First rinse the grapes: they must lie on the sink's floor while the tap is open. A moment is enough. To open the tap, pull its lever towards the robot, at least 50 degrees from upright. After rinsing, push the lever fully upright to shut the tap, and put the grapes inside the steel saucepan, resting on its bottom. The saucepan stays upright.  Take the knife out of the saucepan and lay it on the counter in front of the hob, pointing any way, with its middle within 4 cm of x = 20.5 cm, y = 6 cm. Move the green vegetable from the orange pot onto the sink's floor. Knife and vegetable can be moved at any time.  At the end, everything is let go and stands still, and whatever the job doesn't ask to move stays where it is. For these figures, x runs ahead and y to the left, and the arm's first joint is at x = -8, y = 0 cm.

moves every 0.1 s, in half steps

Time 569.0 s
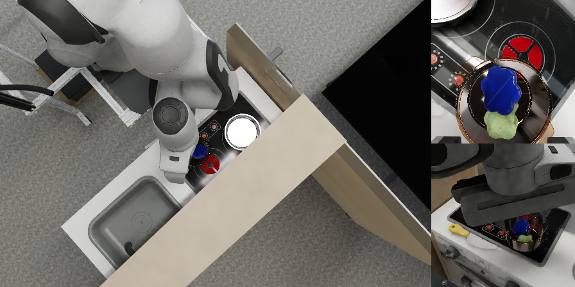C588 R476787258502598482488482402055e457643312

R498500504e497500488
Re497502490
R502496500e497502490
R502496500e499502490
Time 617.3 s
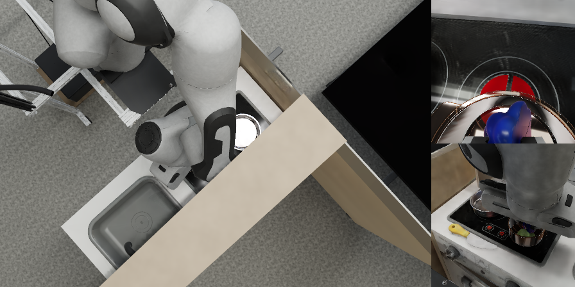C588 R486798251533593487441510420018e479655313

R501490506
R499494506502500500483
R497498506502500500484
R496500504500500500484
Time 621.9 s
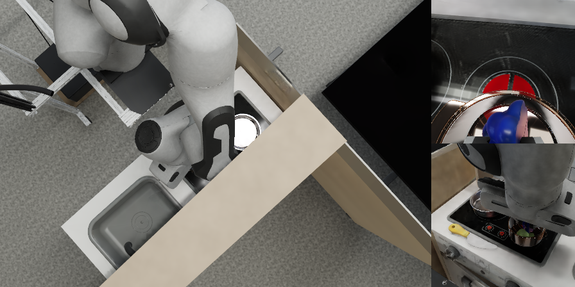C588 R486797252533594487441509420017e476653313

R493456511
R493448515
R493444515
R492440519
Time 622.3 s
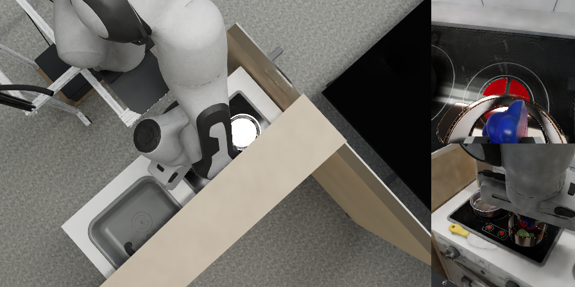C588 R485793251532594486441508420016e471649313

R490438519
R484430522504500496490
R480424522506500495490
R484440522505500493490
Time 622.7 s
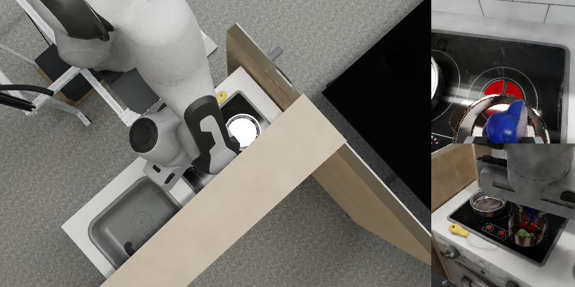C588 R483784251531594486441507420016e458644313

R492456523505500491490
R494474525503500494490
R494486521
R494492519
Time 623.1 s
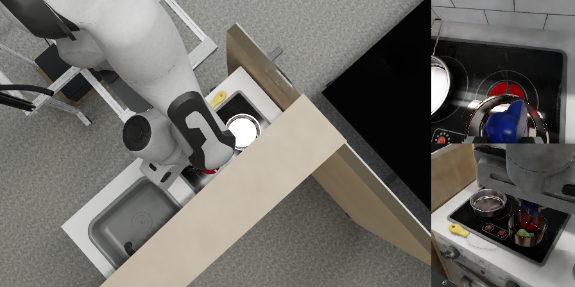C588 R483781252533593487441510420016e450641312

R495494515
R497494512
R499494508
R498496504
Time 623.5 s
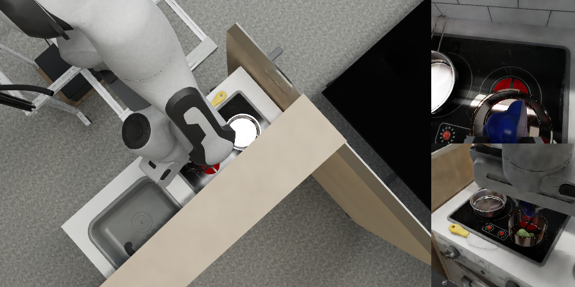C588 R483781254533594488441510420016e448641312

hold
hold
hold
hold
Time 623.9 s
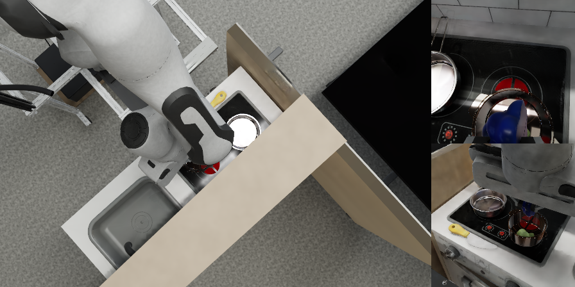C588 R483780254534593488441511420016e447640312

R498502496e506502499
R493502489e508502497
R484502477497502506490e510504495
R472502463495504509490e513504493
R461504450495506513490e519506488
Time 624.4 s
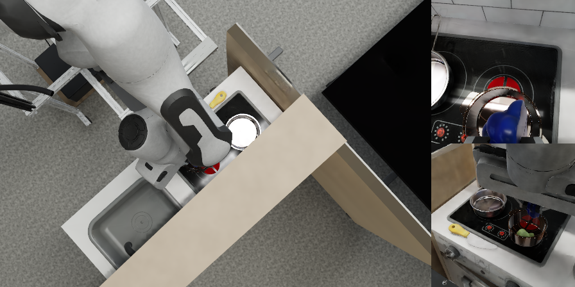C588 R480780252531594486441508420016e447640311

R454506438493506515490e524510484
R447508431494508519490e532512477
R438514426494508523490e537516470
R432520424494510525490e540520460
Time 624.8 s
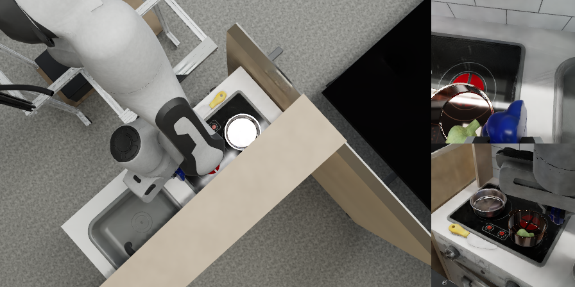C588 R471779242524595481438500422016e447641309

R428526425496510524490e541524450
R424534427498510524490e536526440
R423538429500510522490e531530431
R423544431502512522490e523532423
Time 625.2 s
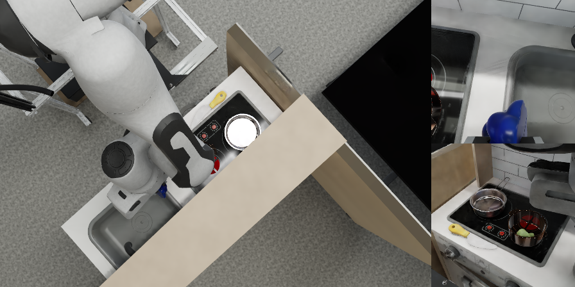C588 R460780232513597477435491424016e448643303

R425548435504512518490e512534418
R430552441504512516490e501536413
R434554446503512512490e491536412
R439556450505510508490e479536412
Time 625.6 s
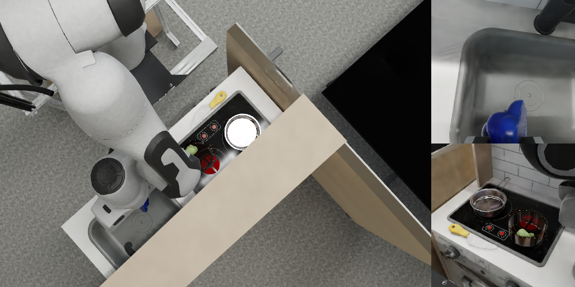C588 R449784223505597476433485427016e446645295

R447554453504510504490e469536415
R453552456504510502490e462536421
R460550460504510498490e458534426
R468546465502510496490e455532434
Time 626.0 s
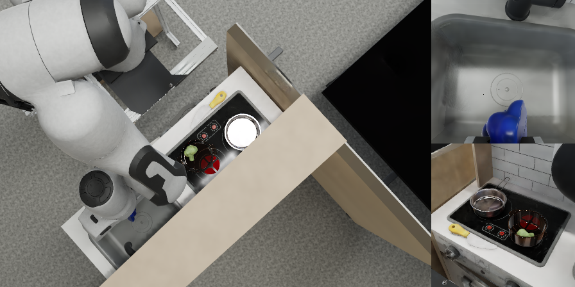C588 R441787217502597476430484430016e440648287

R475542468501510494490e456532440
R483540474501508494490e459528448
R488536479501506494490e465526455
R494534484504506496490e474522462
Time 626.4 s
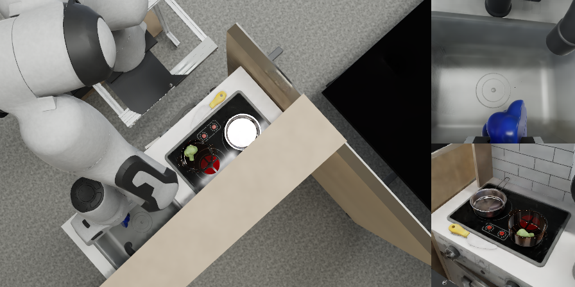C588 R437789213503597474428484432016e435650283

R501530490504504496490e485520469
R504528496504504498490
R504526498
R506526499
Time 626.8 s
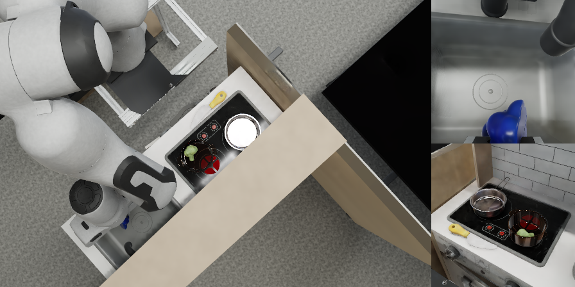C588 R437789212503596474428484433016e434651282

R506526499
R504524500
R502518498
R500510498
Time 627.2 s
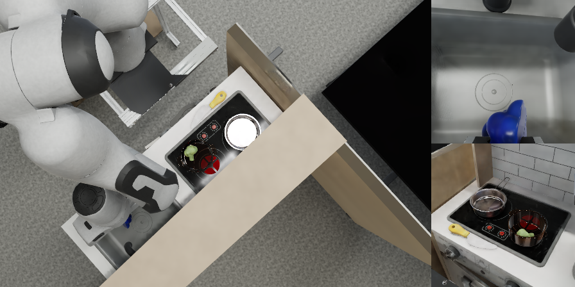C588 R437792213504597476427486433016e434652279

hold
R498496500
R498494500
R498494502
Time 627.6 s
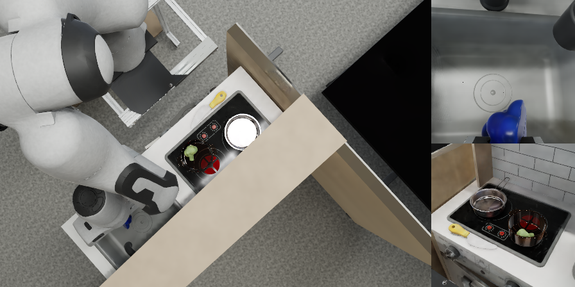C588 R437793212504597476426486434016e434653278

R498494502
R498494502
R500494502
R500494502
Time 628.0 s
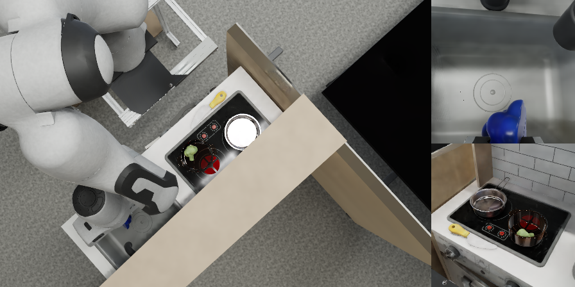C588 R437793212504597475427486434016e434653278

R500494502
R500494502
R500496504
R500498504
R501500506
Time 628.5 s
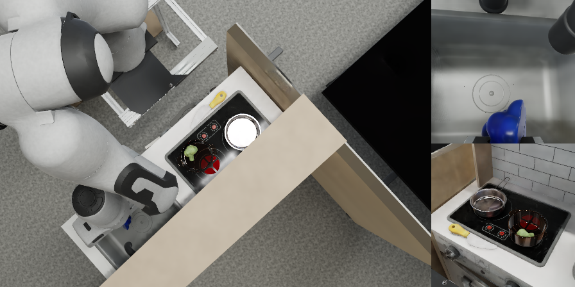C588 R437792212504597475427486434016e434653279

R501500506
R501500506
hold
hold
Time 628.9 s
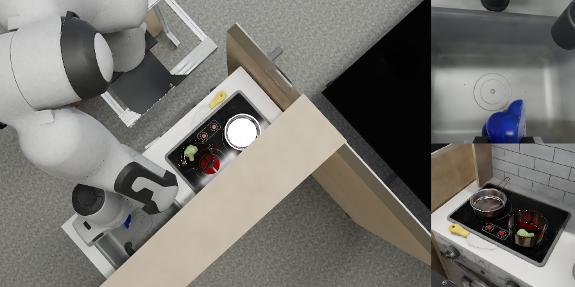C588 R437792212504597475427486434016e434653279

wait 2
R504518496
R507536493
R509558489
R508578483
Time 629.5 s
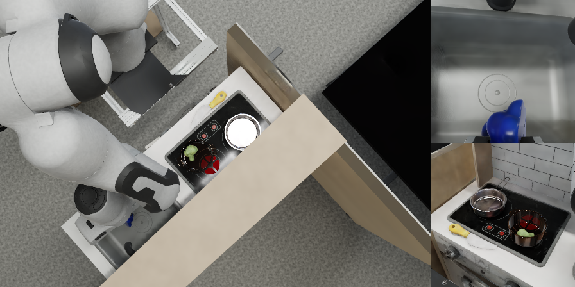C588 R439794213505597476427487433016e433654277

R508592475
R507594471
R505582471
R505572471
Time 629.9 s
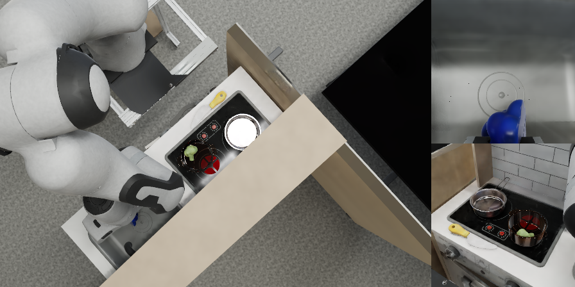C588 R440804212504597477426487434016e431661269

R503562472
R503552474
R502546476
R500544478
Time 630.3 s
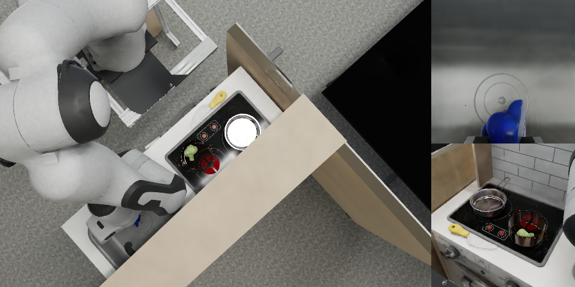C588 R440809211504597477426487434016e431665265

R498540478
R498540478
R496540478
R496538480
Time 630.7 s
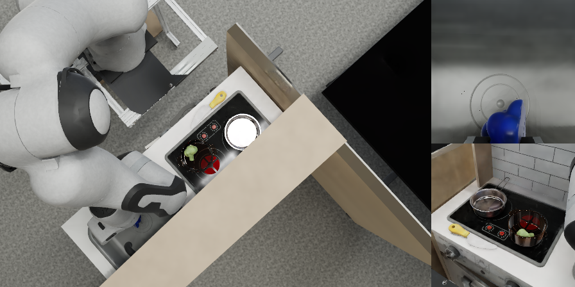C588 R440812210504597477426487434016e430668263

R496534482
R498530484
R498524484498498500523
R499522486496498500523
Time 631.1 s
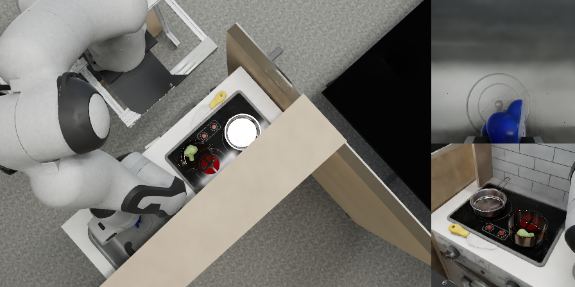C588 R440813210504597477426487434026e429669261

R499520486496498500522
R499520486
R499520490
R499516492
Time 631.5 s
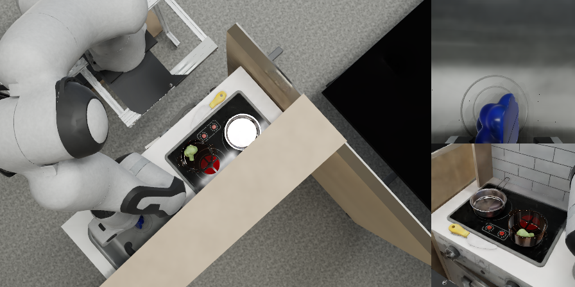C588 R440814209504597476427486433037e428671260

R502510496
R502502498
hold
R502494500
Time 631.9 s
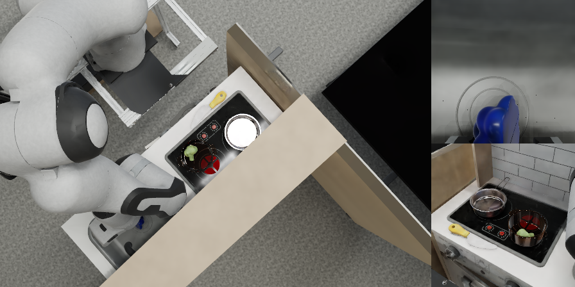C588 R440816208504597475427486433037e428673259

R500494500
R500494502
R498494502
R498494502
R498494502
R498494502
R498494502
R498496502
R498496504
R498498504
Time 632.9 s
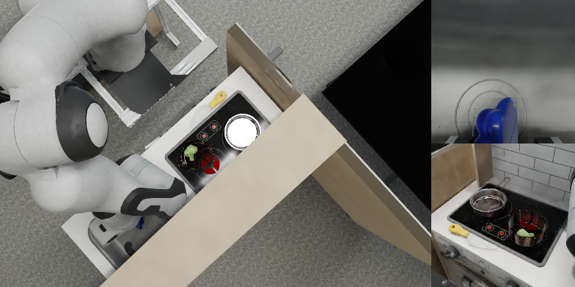C588 R440815207504597475427486434037e428673259

R499498506
R500500504
hold
hold
